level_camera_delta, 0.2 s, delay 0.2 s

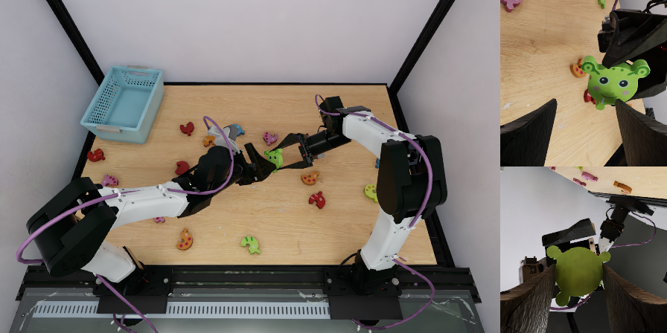R 81 681 419, -84 53 -11, 35 38 -86, 49. L 39 693 401, 66 33 67, 64 -72 -27, 64. Camera 849, 0 86 50, 100 0 0

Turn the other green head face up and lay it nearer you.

R503502504501501499487 L475483482500502499501
